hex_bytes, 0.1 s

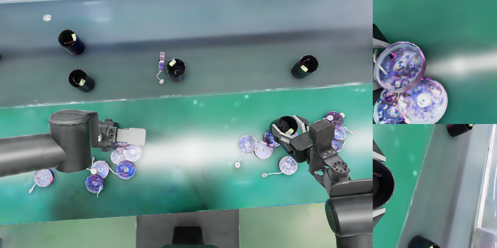R 290 757 75, -30 68 67, 92 1 40, 61. L -238 848 43, 0 100 0, -8 0 -100, 45. Camera 866, 0 99 10, 100 0 0

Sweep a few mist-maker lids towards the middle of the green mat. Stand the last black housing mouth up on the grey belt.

8EB8519177D57F1822CF89077C08007FC7F3826973
